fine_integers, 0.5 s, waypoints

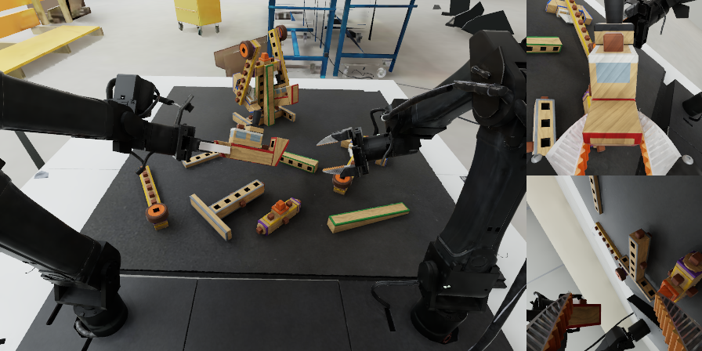R 344 -143 147, 18 91 -38, -44 -27 -86, 63. L 271 104 217, 21 -92 -33, -78 -37 51, 31. Camera -218 11 557, 77 0 -64, 1 -100 1
34369,-14313,14661,-18765,5675,1316,6302,27098,10375,21682,18526,-7555,8182,3069

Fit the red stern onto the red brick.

34195,-14895,15545,-18439,3447,-470,6316,29496,9825,25414,17894,-3894,4486,1959
